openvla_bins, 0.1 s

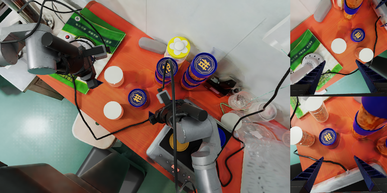R 67 47 799, -37 -24 90, 85 -47 22, 103. L -197 -105 720, 32 6 95, 35 92 -17, 103. Camera 885, 0 -18 -98

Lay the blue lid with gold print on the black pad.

114 123 131 129 131 113 255 128 128 128 128 128 128 254
